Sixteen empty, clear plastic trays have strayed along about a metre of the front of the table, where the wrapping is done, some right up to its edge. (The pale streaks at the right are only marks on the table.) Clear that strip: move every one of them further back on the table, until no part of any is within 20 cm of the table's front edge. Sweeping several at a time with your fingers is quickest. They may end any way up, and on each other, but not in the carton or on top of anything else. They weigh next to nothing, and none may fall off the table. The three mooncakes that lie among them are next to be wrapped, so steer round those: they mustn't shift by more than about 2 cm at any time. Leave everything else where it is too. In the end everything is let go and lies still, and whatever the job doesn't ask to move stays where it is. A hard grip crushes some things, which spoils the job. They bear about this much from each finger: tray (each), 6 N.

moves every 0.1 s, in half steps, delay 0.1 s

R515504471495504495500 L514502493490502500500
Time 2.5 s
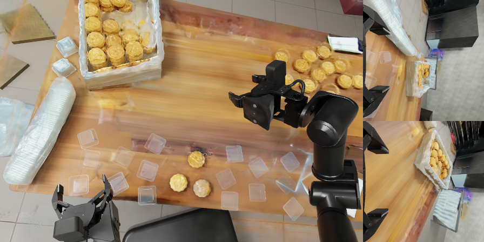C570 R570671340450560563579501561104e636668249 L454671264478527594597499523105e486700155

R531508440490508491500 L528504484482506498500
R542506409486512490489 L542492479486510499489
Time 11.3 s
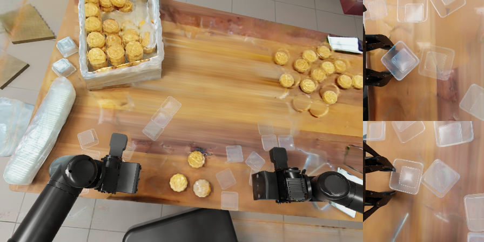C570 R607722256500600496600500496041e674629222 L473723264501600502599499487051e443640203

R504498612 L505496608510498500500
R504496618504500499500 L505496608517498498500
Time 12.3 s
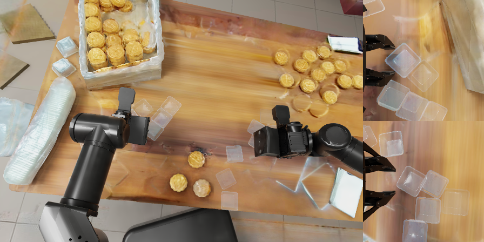C570 R607712289501600501600499496041e666626239 L478718310503595532600500491051e468636223

R460482418 L474470444487506501500
R456482411 L458484412479508503500
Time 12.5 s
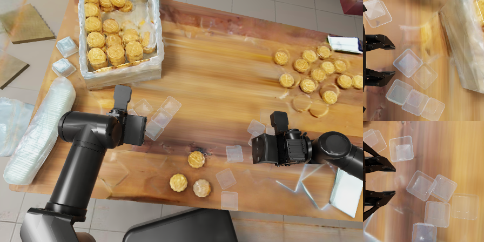C570 R604711282501600501600499497041e668627236 L476712306503596529599500490051e463633220

R456484411 L449480395476510505500
R457488407498496501500 L440480389476510505500
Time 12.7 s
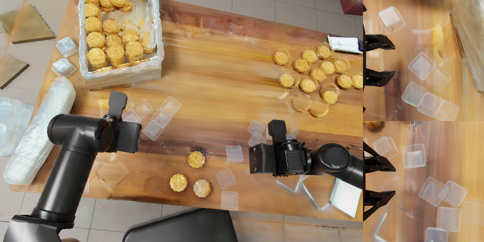C570 R599709274500600501600500497041e669627233 L471711296503598521599500487051e457631217

R457490407496494501500 L447482388476510505500
R458490408492496500500 L445486388481508504500
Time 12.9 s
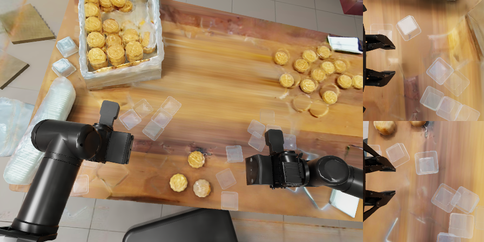C570 R595707265500600501600500498041e670627232 L465709284502599512599500483051e451630212

R460490408488496499500 L445488388487510503500
R458492408484496500500 L441490385493510502500
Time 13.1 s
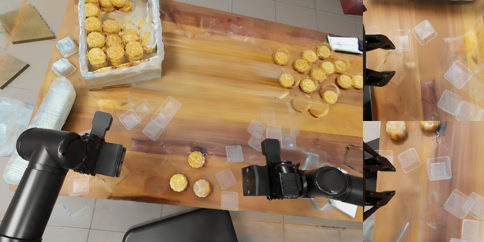C570 R591706256500600498600500498041e670627232 L459708272501600505598500481051e444629206

R458492408484496500500 L447490386496510501500
R460494410486496499500 L450490385498512501500e437482396
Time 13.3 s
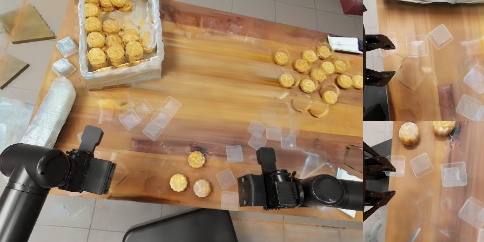C570 R586705247500600492600500498041e669627235 L453706260501600503598500478051e436628197

R458496408486494499500 L452494385500512500500e446480390
R466498420490494500500 L457496405500510502500
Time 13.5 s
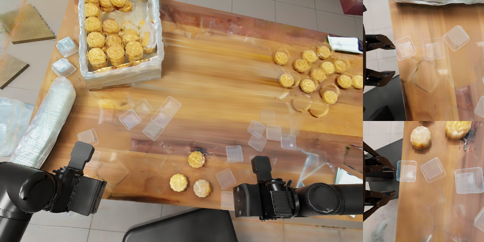C570 R582704239500599488600500499041e666627239 L447706248501600502597500474051e430627186

R475500434492496500500e462478548 L467498424498508501500
R489500462e476478531 L487498462
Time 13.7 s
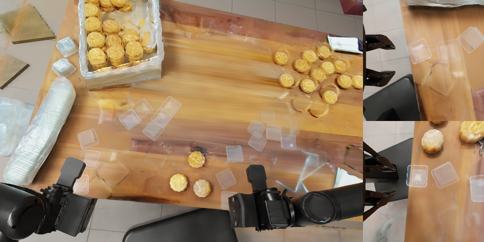C570 R578704231500599484600500500041e663627244 L443706239500600502596500471051e426626177

R500498492 L495498488
hold
